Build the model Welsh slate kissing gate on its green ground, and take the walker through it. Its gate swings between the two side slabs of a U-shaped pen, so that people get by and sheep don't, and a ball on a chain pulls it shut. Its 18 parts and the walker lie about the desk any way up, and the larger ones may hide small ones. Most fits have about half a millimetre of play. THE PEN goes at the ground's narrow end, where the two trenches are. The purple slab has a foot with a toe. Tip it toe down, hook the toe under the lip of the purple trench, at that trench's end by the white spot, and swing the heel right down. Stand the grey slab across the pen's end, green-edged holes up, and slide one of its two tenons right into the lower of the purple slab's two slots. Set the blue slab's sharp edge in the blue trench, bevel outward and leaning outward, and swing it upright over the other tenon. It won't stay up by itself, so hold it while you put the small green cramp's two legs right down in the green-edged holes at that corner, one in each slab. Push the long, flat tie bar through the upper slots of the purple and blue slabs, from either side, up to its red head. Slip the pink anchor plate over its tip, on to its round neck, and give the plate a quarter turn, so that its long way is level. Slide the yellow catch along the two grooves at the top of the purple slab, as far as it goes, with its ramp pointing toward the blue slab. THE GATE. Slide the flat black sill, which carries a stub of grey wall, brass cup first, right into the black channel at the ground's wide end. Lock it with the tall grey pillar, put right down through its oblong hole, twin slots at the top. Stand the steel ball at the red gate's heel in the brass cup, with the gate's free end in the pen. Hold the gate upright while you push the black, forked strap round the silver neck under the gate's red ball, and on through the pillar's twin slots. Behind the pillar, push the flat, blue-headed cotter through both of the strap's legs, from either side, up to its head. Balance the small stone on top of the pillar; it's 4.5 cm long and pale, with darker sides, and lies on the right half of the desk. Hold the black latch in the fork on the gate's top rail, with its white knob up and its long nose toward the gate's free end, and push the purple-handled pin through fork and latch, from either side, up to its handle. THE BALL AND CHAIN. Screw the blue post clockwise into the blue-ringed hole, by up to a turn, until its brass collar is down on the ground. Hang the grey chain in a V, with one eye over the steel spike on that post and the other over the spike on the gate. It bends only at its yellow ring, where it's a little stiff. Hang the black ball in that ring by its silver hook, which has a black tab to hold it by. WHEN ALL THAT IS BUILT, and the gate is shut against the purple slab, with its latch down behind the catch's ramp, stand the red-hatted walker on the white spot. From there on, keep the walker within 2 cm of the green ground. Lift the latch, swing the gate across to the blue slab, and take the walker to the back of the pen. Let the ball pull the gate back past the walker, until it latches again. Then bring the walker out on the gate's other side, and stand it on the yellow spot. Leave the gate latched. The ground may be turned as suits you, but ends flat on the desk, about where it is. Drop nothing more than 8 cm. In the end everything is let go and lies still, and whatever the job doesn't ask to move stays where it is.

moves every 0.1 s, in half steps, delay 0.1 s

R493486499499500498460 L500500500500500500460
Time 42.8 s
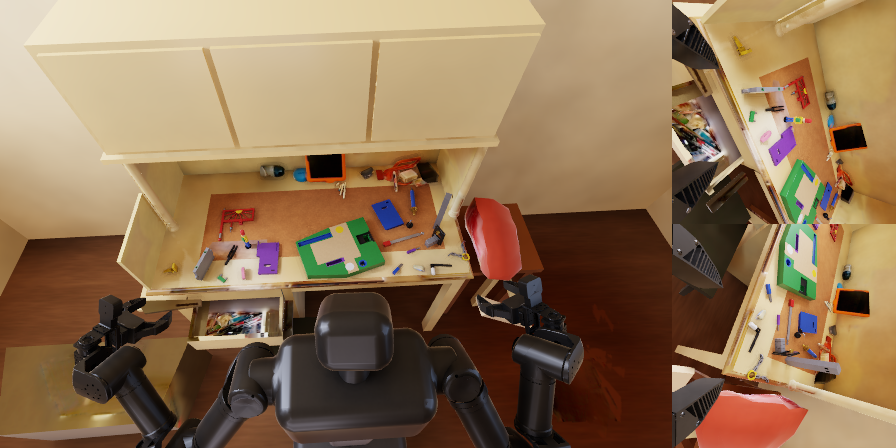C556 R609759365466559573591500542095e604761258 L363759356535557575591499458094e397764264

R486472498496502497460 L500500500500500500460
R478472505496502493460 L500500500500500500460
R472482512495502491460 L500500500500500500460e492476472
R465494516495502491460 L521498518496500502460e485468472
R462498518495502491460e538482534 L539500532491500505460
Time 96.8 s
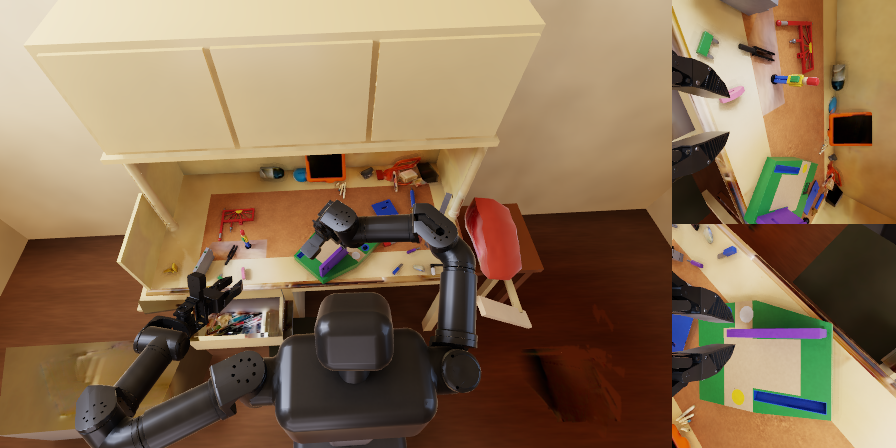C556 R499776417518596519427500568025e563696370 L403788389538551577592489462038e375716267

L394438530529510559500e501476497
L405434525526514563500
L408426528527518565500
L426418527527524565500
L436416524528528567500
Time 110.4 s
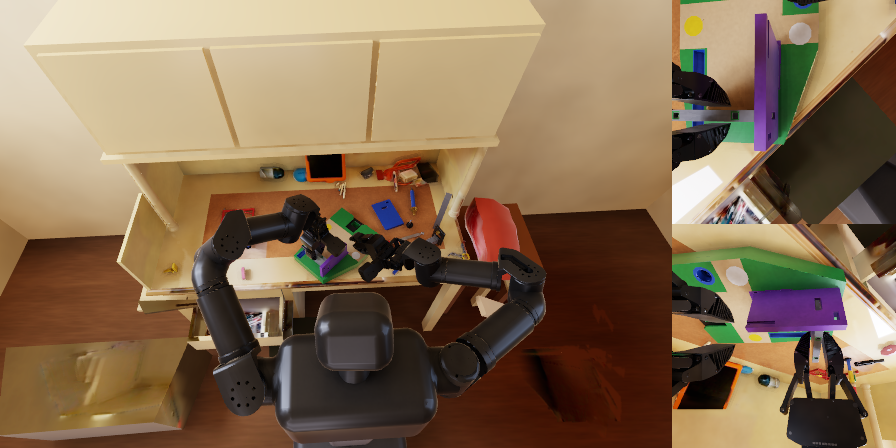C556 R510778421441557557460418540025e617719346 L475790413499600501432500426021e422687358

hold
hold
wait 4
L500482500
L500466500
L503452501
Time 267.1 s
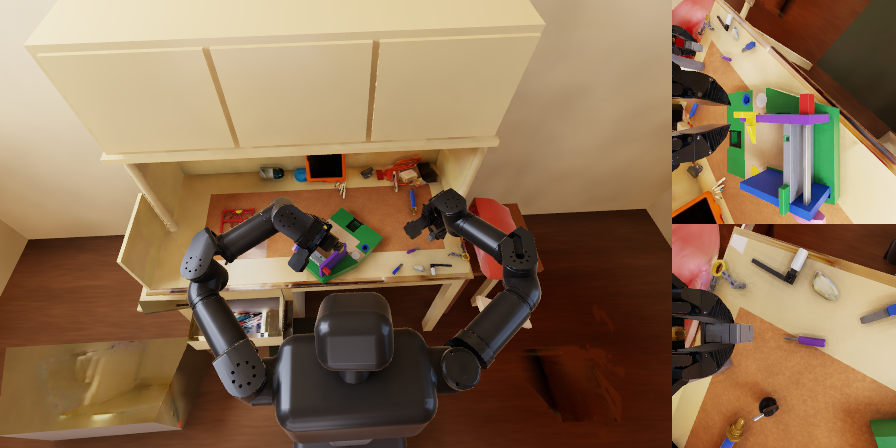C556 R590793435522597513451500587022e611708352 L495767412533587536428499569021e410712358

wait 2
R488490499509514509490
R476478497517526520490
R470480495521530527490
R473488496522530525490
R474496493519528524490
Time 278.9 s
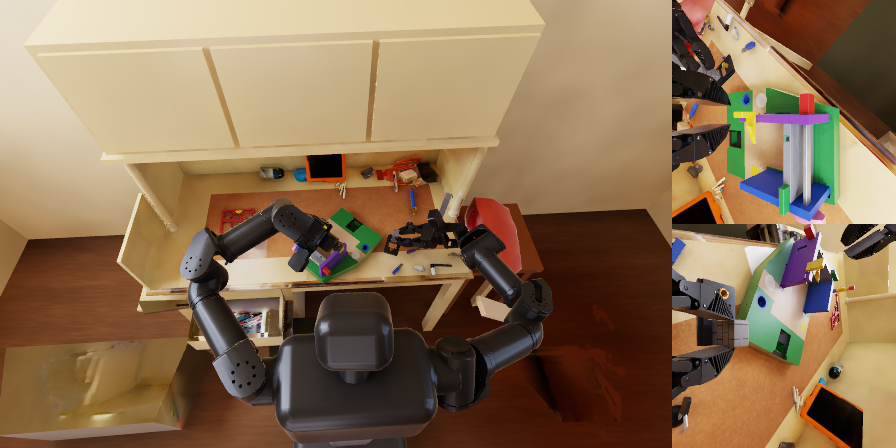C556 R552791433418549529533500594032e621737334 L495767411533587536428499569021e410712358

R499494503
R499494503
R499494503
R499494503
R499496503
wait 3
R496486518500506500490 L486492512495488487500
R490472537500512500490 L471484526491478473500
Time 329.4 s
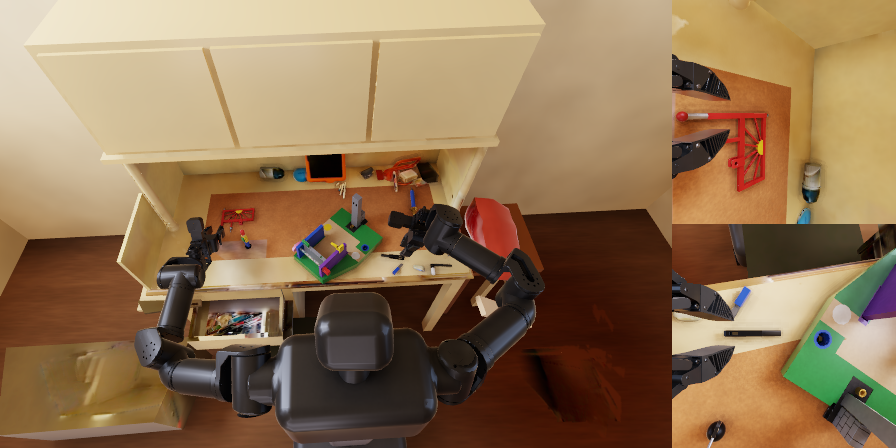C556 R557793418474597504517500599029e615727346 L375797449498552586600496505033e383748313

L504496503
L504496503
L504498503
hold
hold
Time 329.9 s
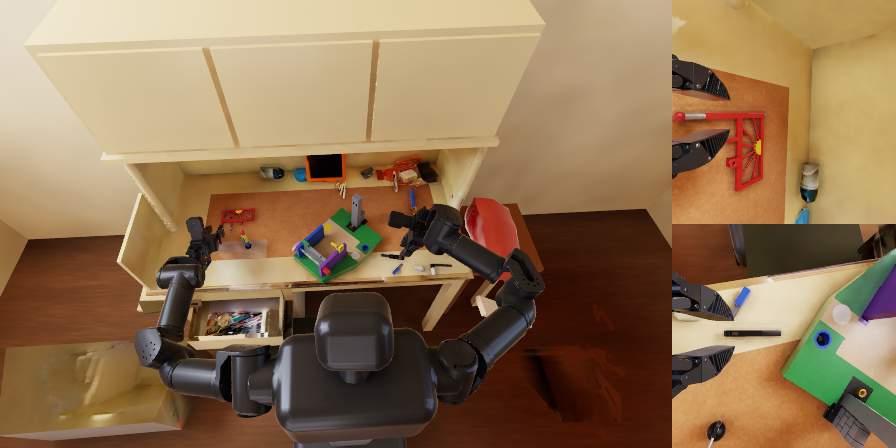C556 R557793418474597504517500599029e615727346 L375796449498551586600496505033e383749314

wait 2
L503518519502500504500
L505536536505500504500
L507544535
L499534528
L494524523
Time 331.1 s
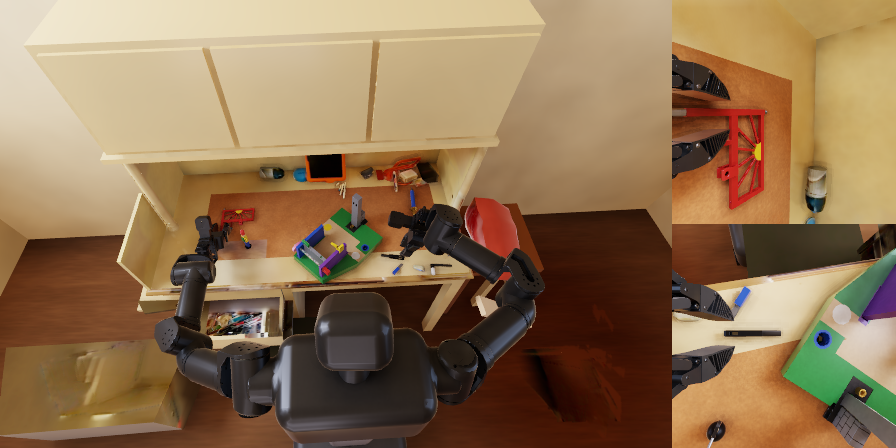C556 R557793418474597504517500599029e615727346 L376806459497549587600498504033e391754323

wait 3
L498500501500500500466
L500500500500500500466
L500500500500500500474
L502500499500500500492
L502500499500500500492
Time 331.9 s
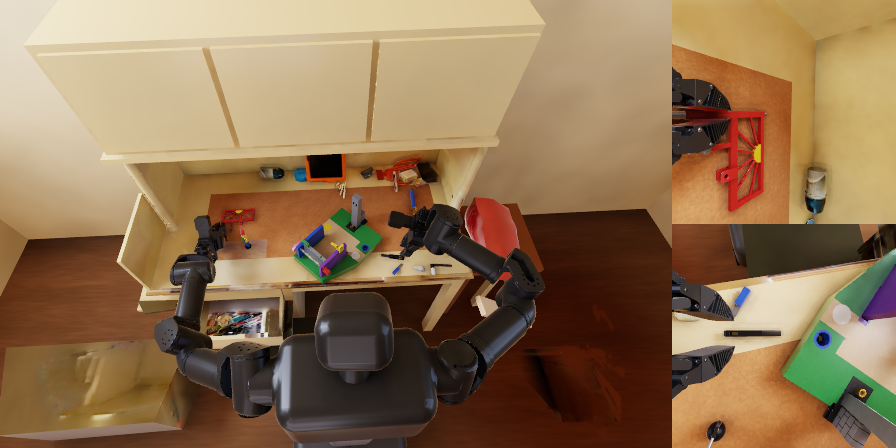C556 R557793418474597504517500599029e615727346 L376806459497549587600498505009e391754323

L500500500500500500492
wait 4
L500484500
L500466500
L499452503
L500448504
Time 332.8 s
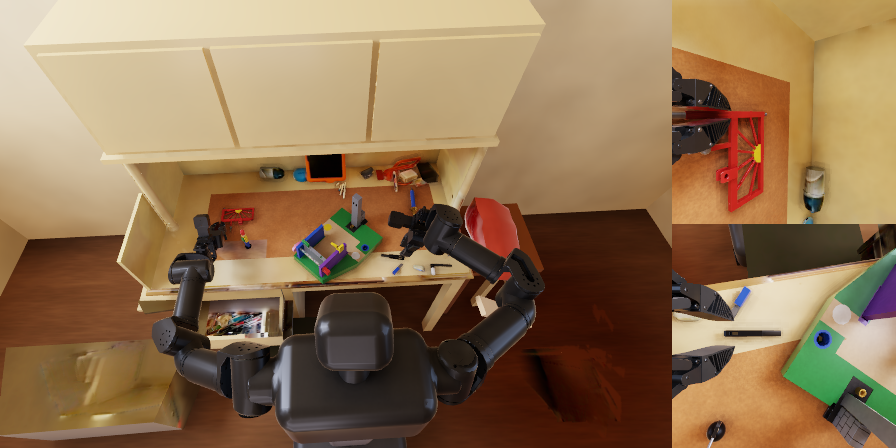C556 R557793418474597504517500599029e615727346 L376803458497550586600498505009e390753323

L502450504
L502454504
L501472502
L501486502
L501496502
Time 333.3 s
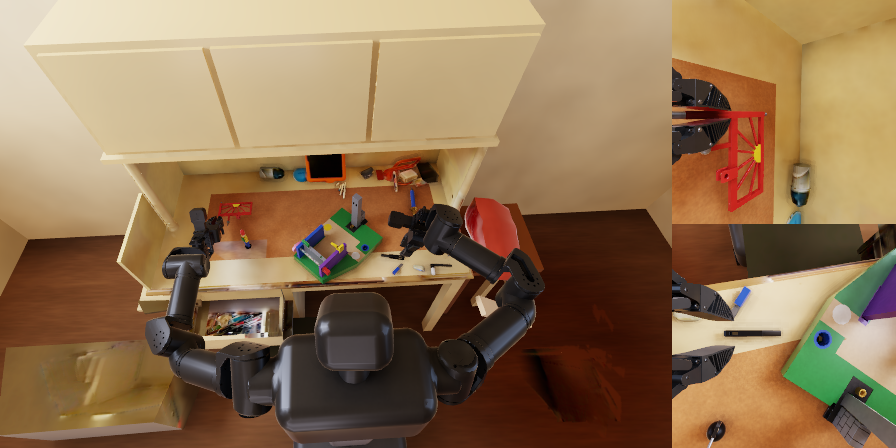C556 R557793418474597504517500599029e615727347 L376794459497550587600498504009e387750322

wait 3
R474482507494508514500
R449464511490518528500
R420456519484526542500
R400458521479530551500
R391452521475534556500
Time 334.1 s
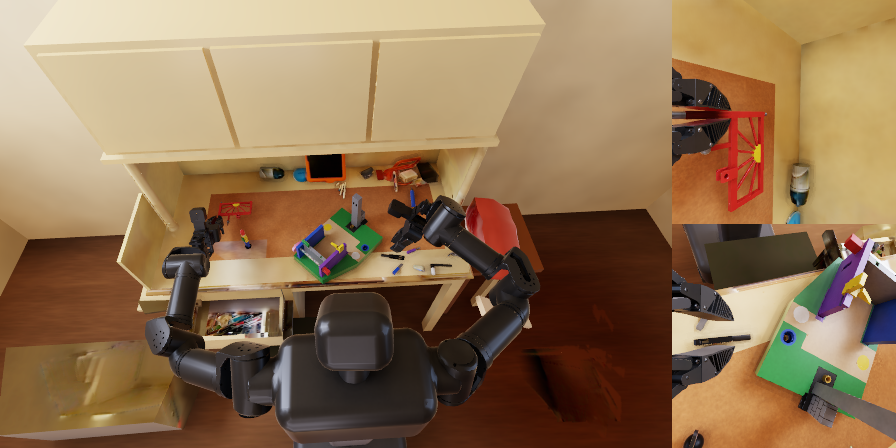C556 R544786420453588500528514595029e611729349 L376794459497549587600498504009e387749322

R392446518471532556500
R410446513473526548500
R426450509477522539500
R447460507484516529500
R460468505487510523500
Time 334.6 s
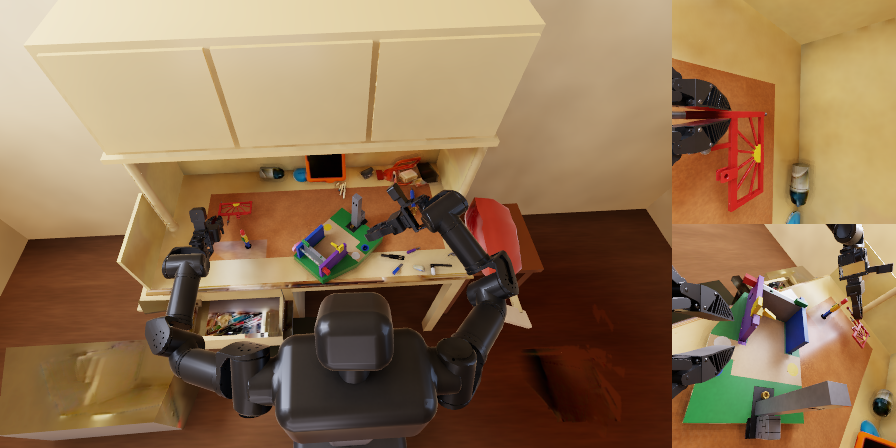C556 R521773423421562499536548580029e601738354 L376794459497549587600498504009e387749321

R471476504489508517500 L506474490504502503492
R472480503490506514500 L511448483509506504492
R477482503490506512500e495494507 L524422476515514508492
R479484502490506512500e498490505 L535414473520520512492
R487484505491504509500 L551414469523528513492
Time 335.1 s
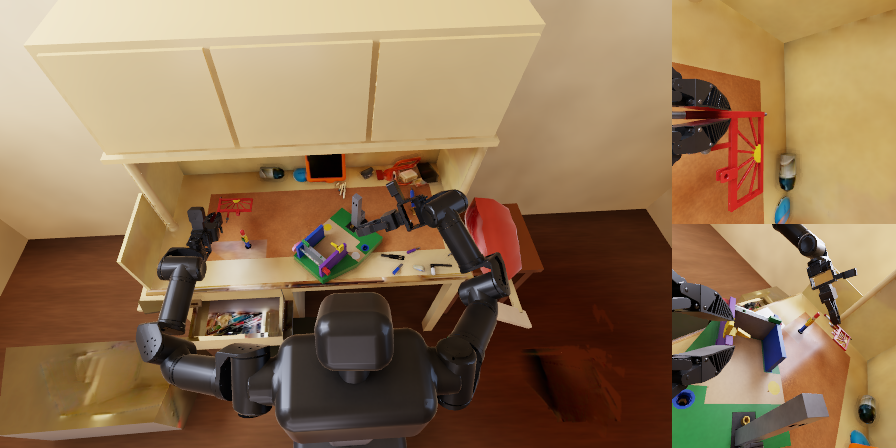C556 R513766423413549498533560573029e597741356 L379781456501542591600502498009e383746315

R486486503491504509500 L561422466523530513492
R479480504492504511500 L562440463520528512492e482484453
R479478504493504513500 L563454465519528510492e487490462
R465464502484508522500 L569462459518530509492
R453448504478510527500e480504508 L577464453519534510492
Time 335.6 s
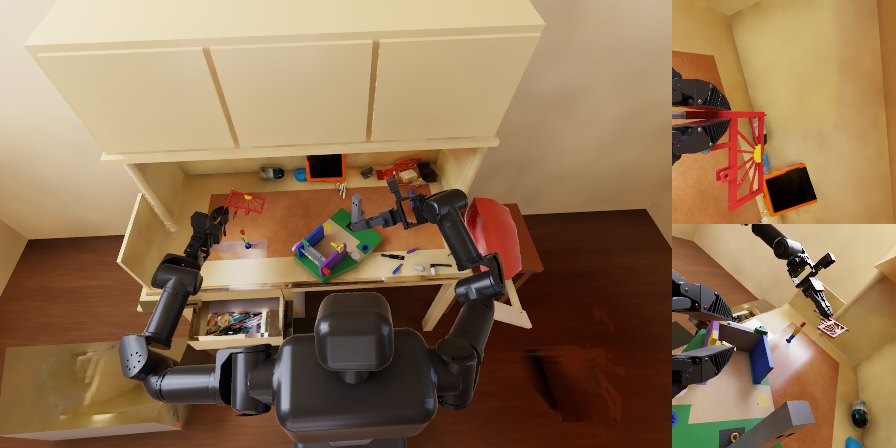C556 R509761424409542498530567568029e595741357 L392765449518526595597513478009e377741305

R445454504480508526500e479500511 L594472438521542509492
R448470509483506520500 L603480426521546509492
R442492501490502512500 L604496419519546506492
R442510501 L604506414518548504492e508526476
R441516499e480502508 L599520417516546501492e518554482
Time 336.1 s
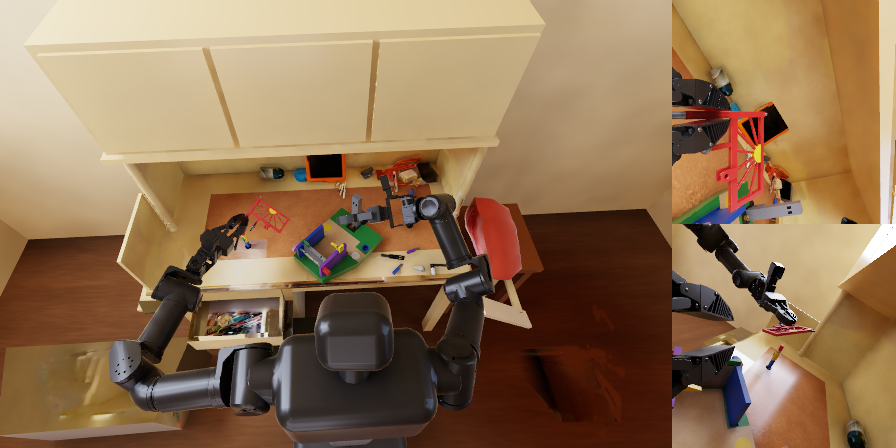C556 R494752425403524499519581556029e587743360 L418756431554509583579528445009e375737297

R441518499e480498508 L593520424516544496492
R444522497 L580518463512530496492
R443518498 L568516501505518497492
R440516497 L556502525502508499492
R441520499 L547500534
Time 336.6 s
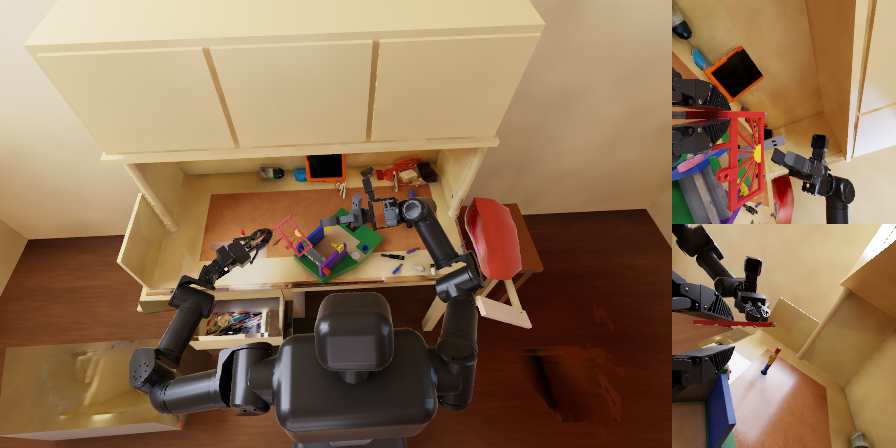C556 R480755425403523499518581556029e581744362 L439760421575500566562533429009e380750298

R444518497 L542498532
R449518497 L541498531e526534529
R470512500e489496506 L523500517e518524518
R490508498e502494504 L507498505
R504506503
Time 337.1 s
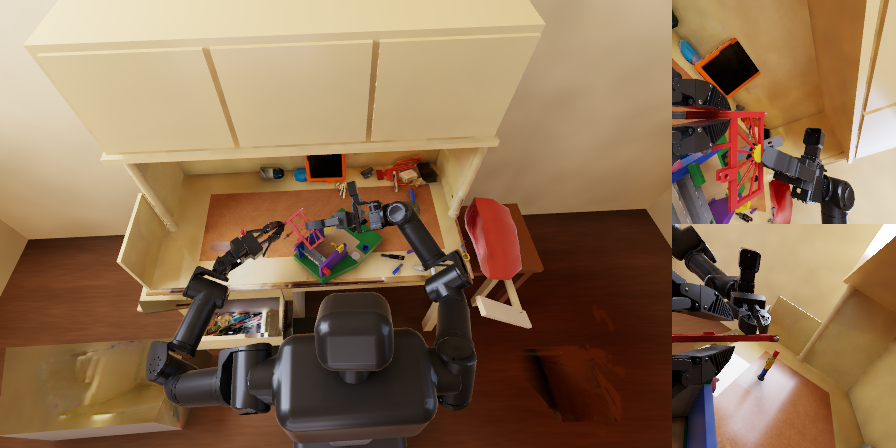C556 R469758424403523498518581555029e574745363 L448759427576500565562533429009e385757304

hold
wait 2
R481506503
R464510505497498499500
R458508502
R465506502
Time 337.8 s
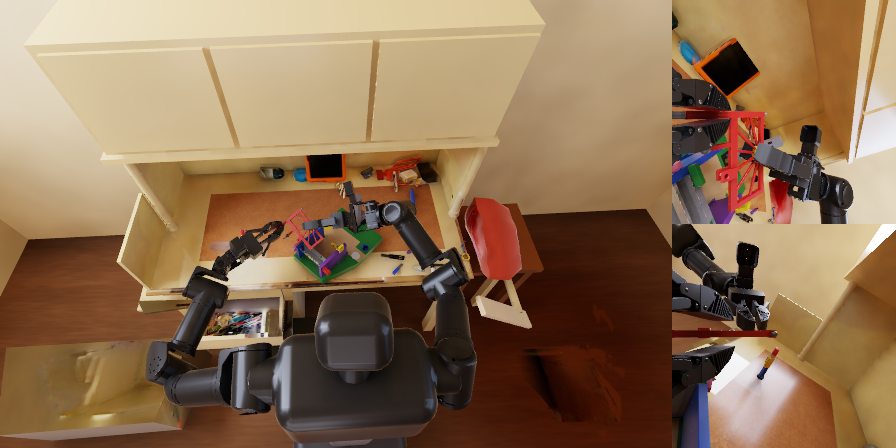C556 R465760425403523498518582555029e571744364 L448759427576500565561534429009e385757304

R473506500
R474506498
R477506499e494490505
R475508500e494488505
R489510501
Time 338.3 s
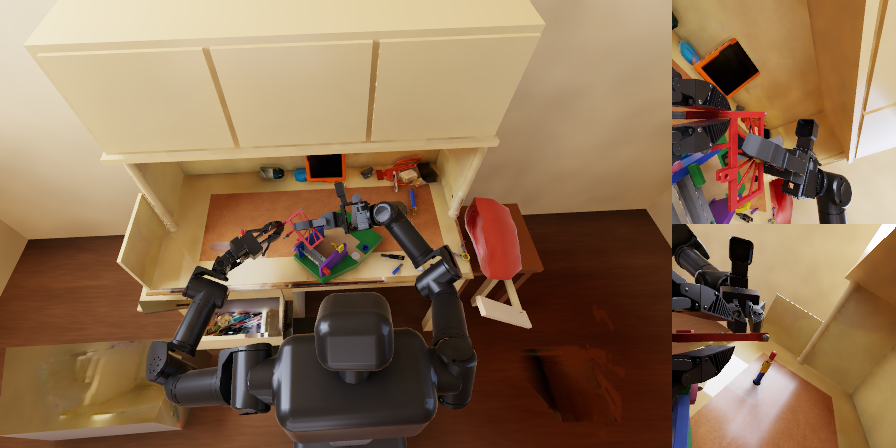C556 R458760425403523497518582554029e567743365 L448759427576500565561534429009e385757304

R496504500
hold
hold
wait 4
R500500500500500500471
R500500500500500500471
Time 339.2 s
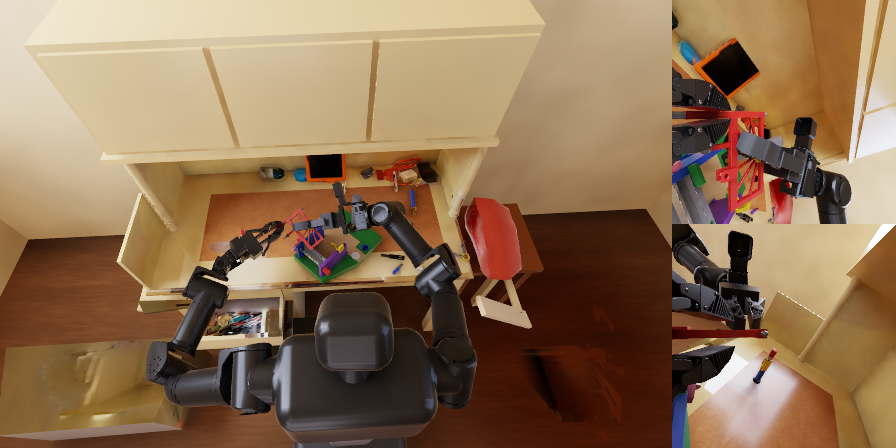C556 R457761425403524497518582554025e566742366 L448759427576500565561534429009e385757304

R500500500500500500480
R500500500500500500494
R500500500500500500494
R500500500500500500494
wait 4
L500500500500500500514
L500500500500500500514
L500500500500500500512
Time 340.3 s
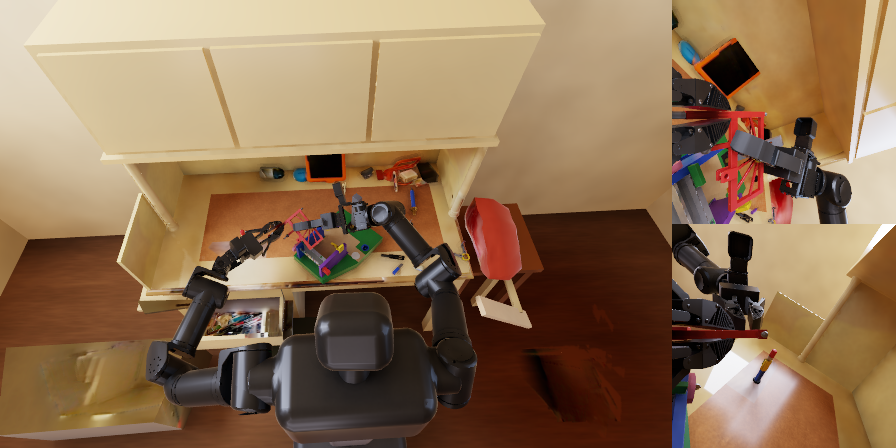C556 R457761425403523497518582554007e566742366 L448759427576500565561534429013e385757304

L500500500500500500506
hold
hold
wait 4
L483500484
L463500468
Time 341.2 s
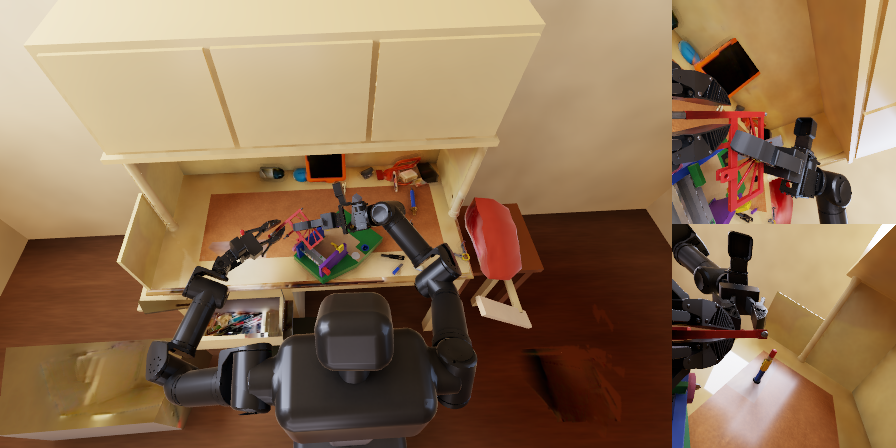C556 R457761425403523497518582554007e566742366 L447759427576500565561534429021e385756303

L454502459
L453504457
L453504457
L453506457e485478463
L452506455e490480463
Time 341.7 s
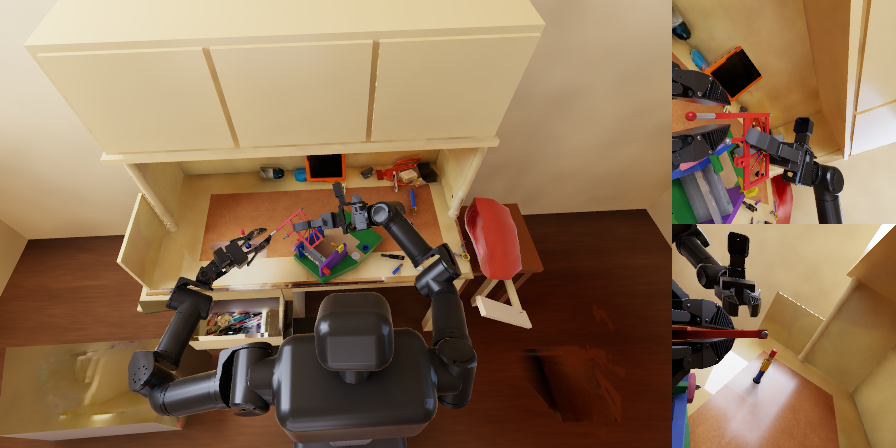C556 R457761425403523497518582554007e566742366 L436759417576500565561534429021e380749295

L450504456
L451504458
L449506459
L448506457
L448506457
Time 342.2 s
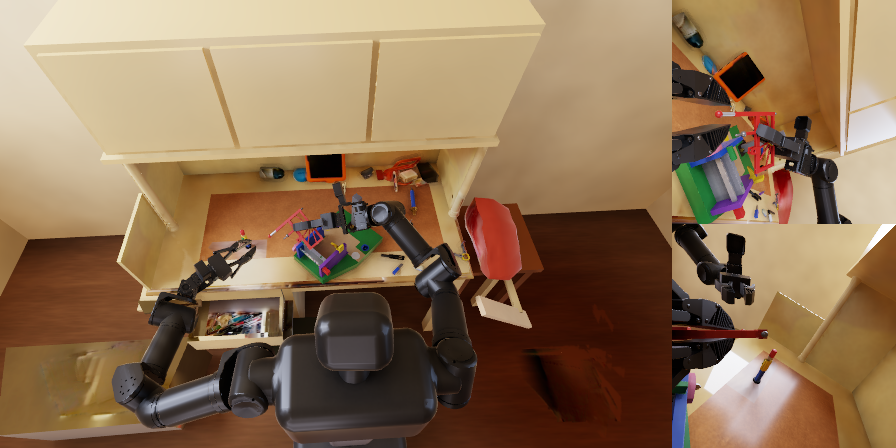C556 R457761425403523497518582554007e566742366 L425759408576500565561534429021e377743287

L453506461
L456504464
L474502480
L489504492
hold
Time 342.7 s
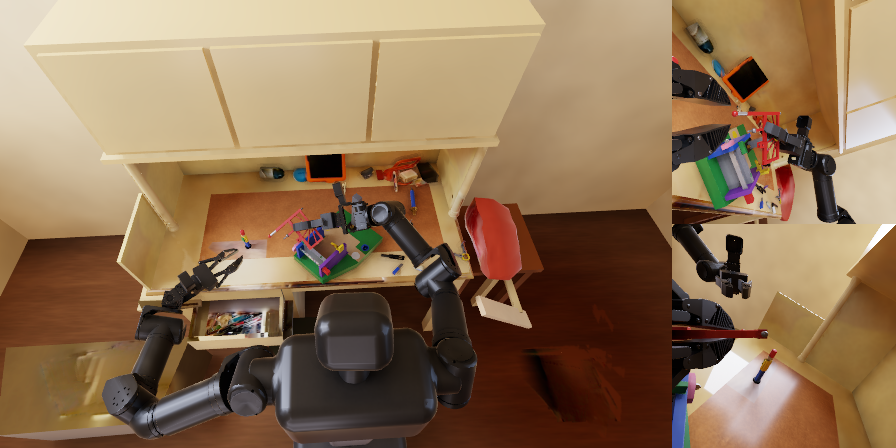C556 R457761425403523497518582554007e566742366 L415759399576501565561534428021e376740280

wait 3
L487492493495498496506
L476482485492496493506
L454492472475492482505
L438504463457486470500
L437528454446484461500
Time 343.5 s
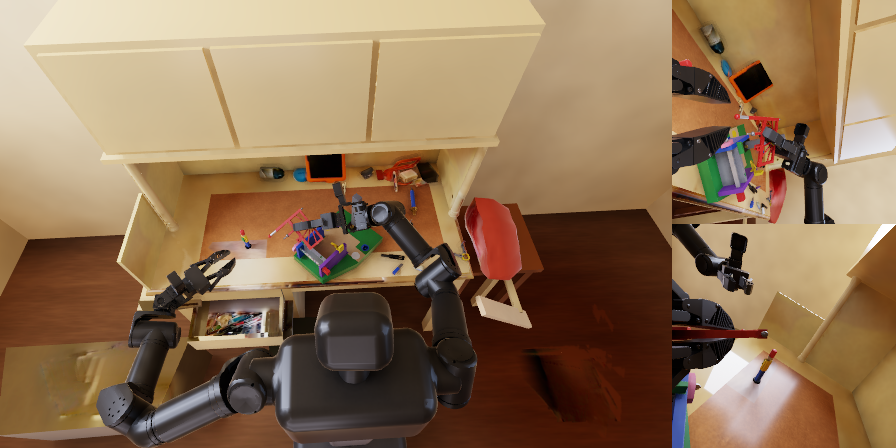C556 R457761425403523497518582554007e566742366 L407758395573502568567518428027e377738274

L448540448440488455500
L468550447437492449500
Re511490503 L482548448441494447500
Re511488503 L505544453444500446500
R505506502 L517540455446502445500
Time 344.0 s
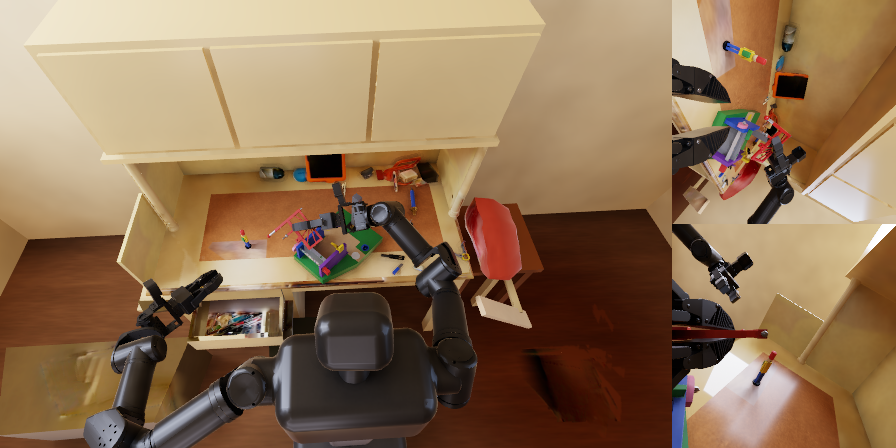C556 R457761425403523497518582554007e567741366 L398768383569507572565451442027e379732263

L532528463450506443500
L542518469452508439500
L555502485455512435500
L563494492457514435500
L562488511468512447500e484498551
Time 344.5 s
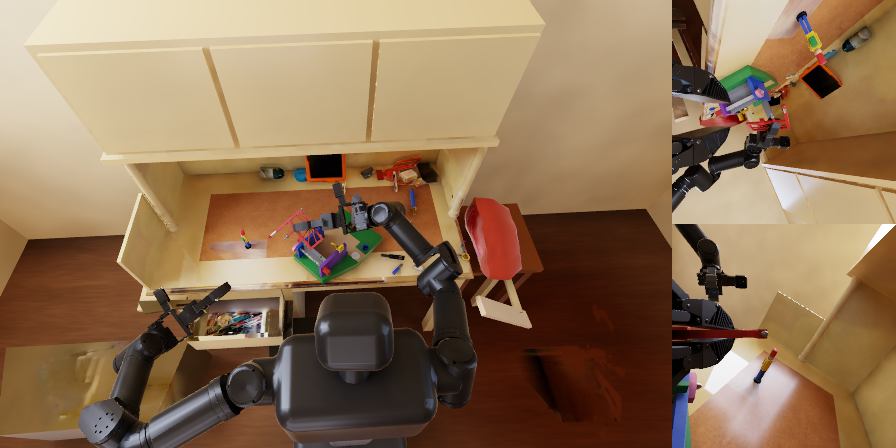C556 R457762425403524497518582554007e568740366 L408771376575496566520406471027e376729267

L556488520476510458500
Re509488504 L544490524489506479500
Re509486504 L534498523495504494500
R504486500496504502495 L534498523
R506464499492510506495 L539494527
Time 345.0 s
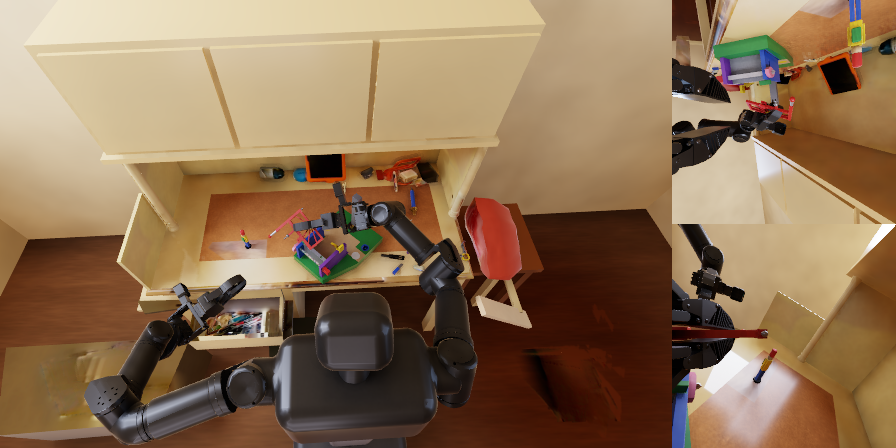C556 R458761425403523498518582554007e569740366 L419768381577486563495401484027e373727277

R496460500483520516495 L545494531
R481466499475528522494 L549494533
R467488493468532526494 L552494534
R460496492469534527494 L552492534
R453512488470530525494e490568455 L552492534
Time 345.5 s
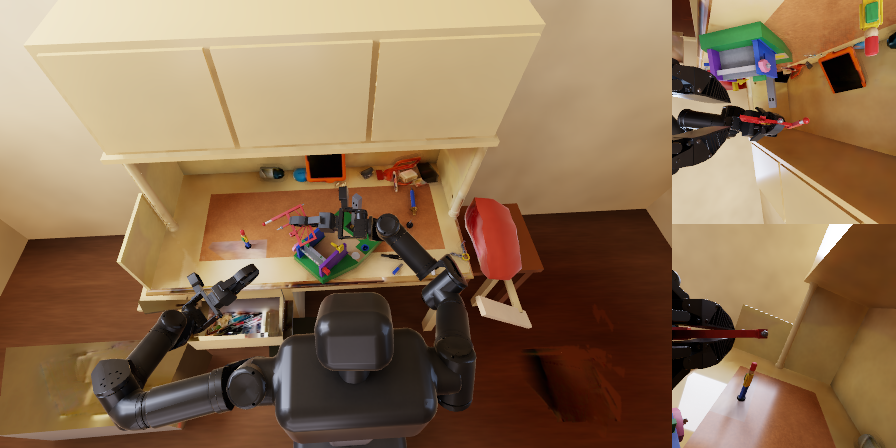C556 R454753427402509518515593535007e572752359 L429766390576486563495401484027e372725285

R449518488474524523494e483550464 L551494532
R455536492481516512494 L550496530
R460544492486508507494 L546496528
R478530496493504504494 L528500515
R489516497 L512504501
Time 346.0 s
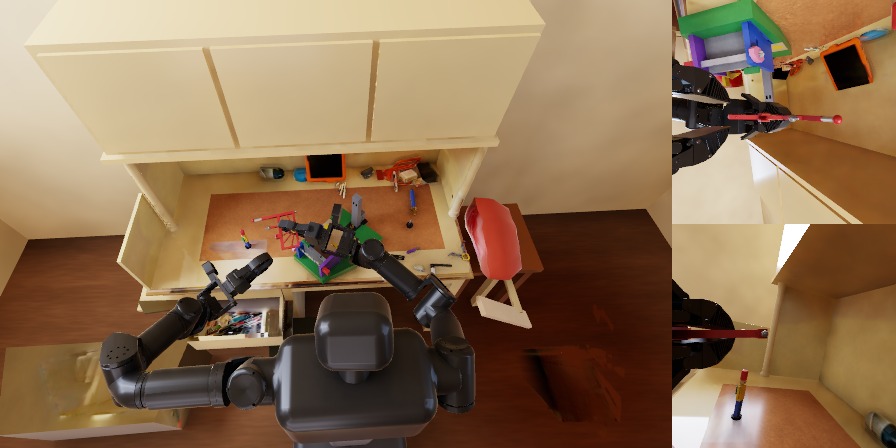C556 R445758426406500534506598518007e567764351 L440763398577485562495401484027e371721295

R496508497e505492506 L503506496
R495506496e506492508 L502504499
R496506497 L502504499
R495504496 L502504499
R499502498 L502502499
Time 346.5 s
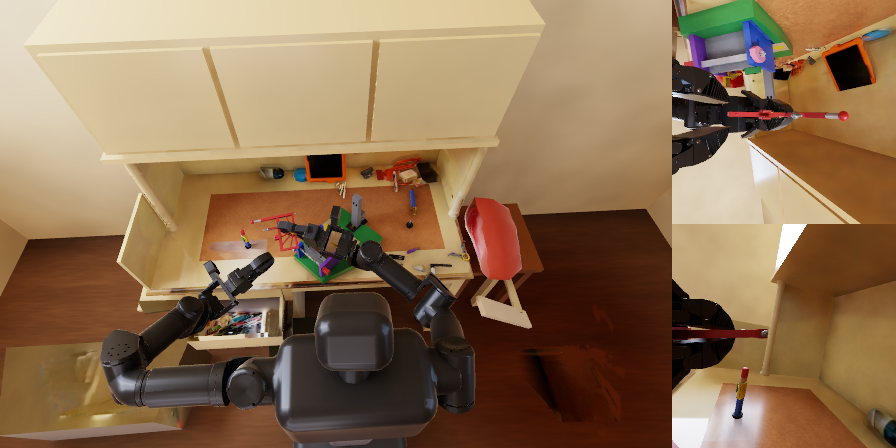C556 R444759426406500534506598517007e567764352 L440764398577486562495401484027e371720296

hold
hold
hold
hold
L514498510503500501500
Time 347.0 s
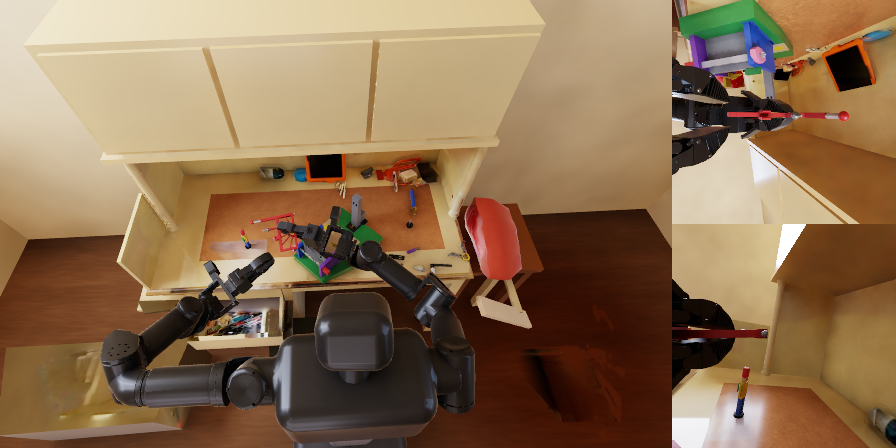C556 R444759426406500534506598517007e567763352 L440764398577486562495401485027e371720297

L528496524
L533494524
L527496517
L524496515
L521494514
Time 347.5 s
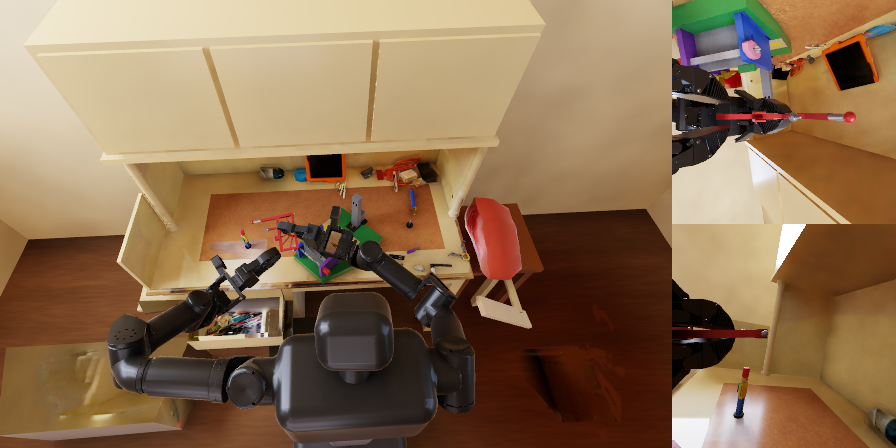C556 R444759426406500534506598517007e567763352 L446764403577486562495401484027e372717304

L519492515
L519492515
L513494507
L505496502
hold
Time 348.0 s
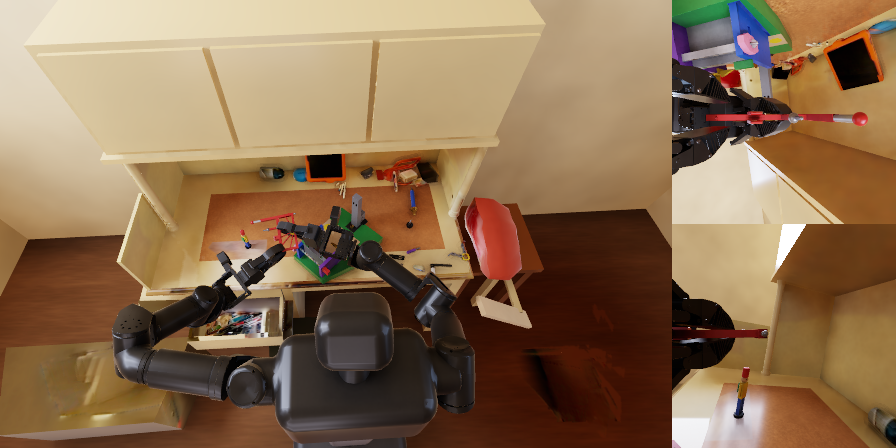C556 R444759426406500534506598517007e567763352 L450763406577486562495401484027e373716309

L500496500
L498496501
L498496501
L500496500
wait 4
L500500500500500500472
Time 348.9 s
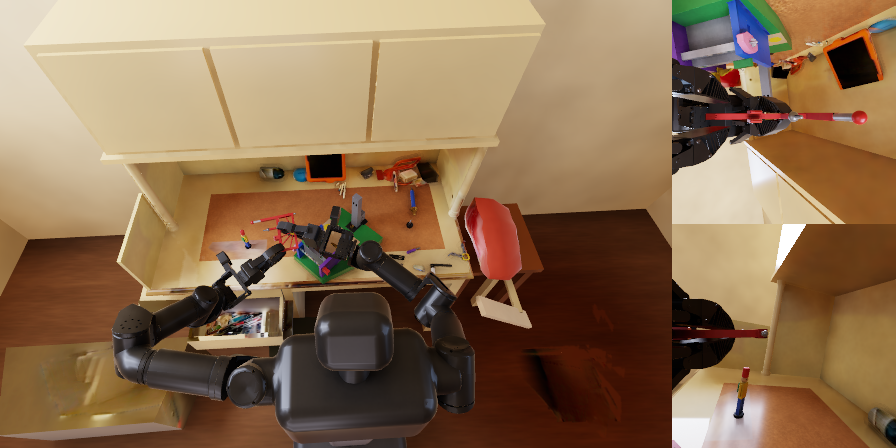C556 R444759426406500534506598517007e567763352 L450763406577486562495401484027e373716309

L500500500500500500472
L500500500500500500480
L500502500500500500494
L500502500500500500494
L500500500500500500494
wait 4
R500500500500500500514
R500500500500500500514
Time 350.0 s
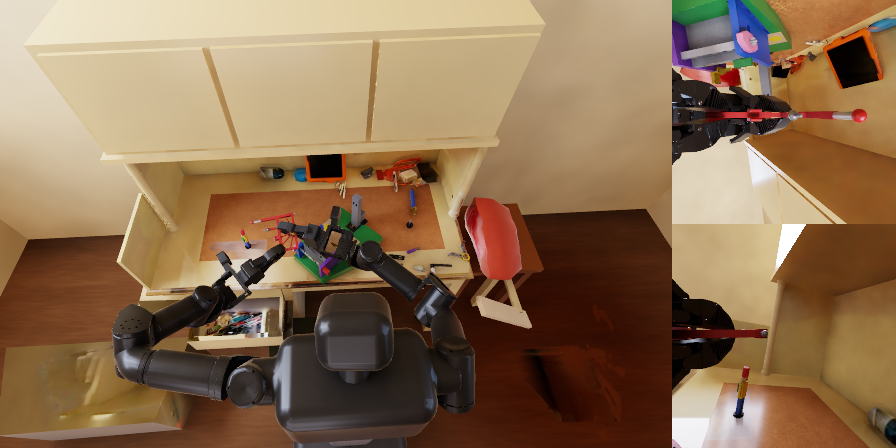C556 R444759426406500534506598517007e567763352 L450762406577485562495402483007e373716309

R500500500500500500512
R500502500500500500505
hold
hold
hold
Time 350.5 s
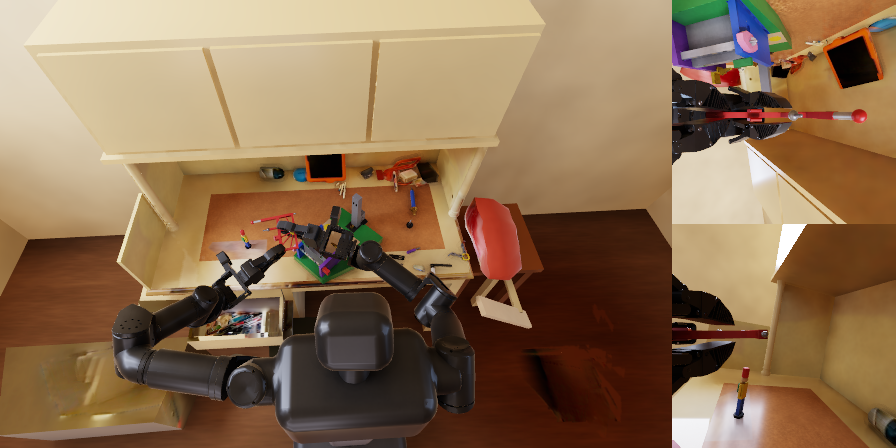C556 R444759426406500534506598517019e568763351 L450762406577485562495402483007e373716309

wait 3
R522500491
R545500483
R561502482
R561502479
R560500477e565496482
R560500477e564494480
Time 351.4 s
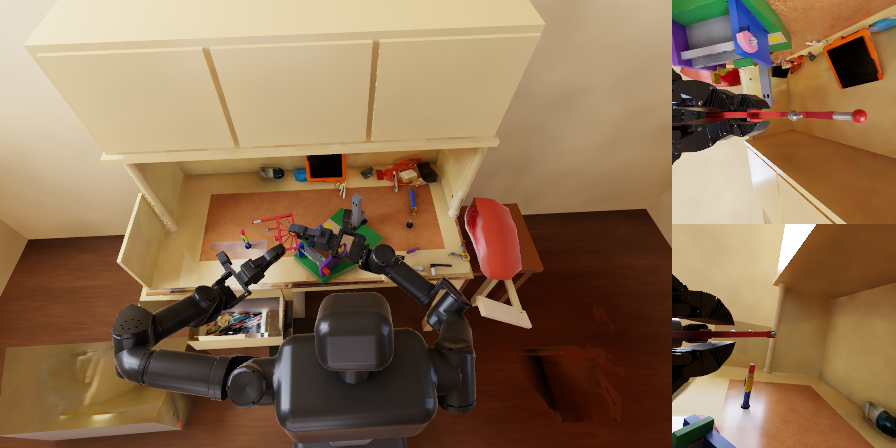C556 R455759422406500534506598517019e578765347 L450762406577485562495402483007e373716309

R560500476
R560500476
R563500478
R563500478
R560500477
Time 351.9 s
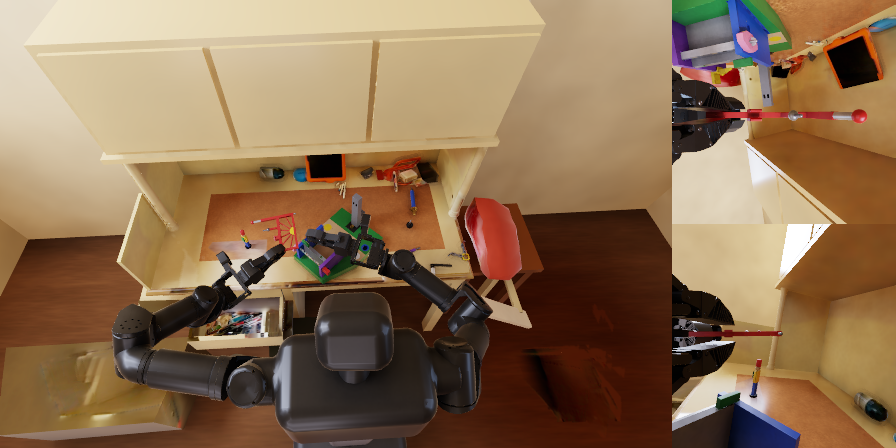C556 R469759417406500534506598517019e592764342 L450762406577485562495402483007e373716309

R560500477
R557500479
R553500481
R529500487e530482489
R509500495e513488500
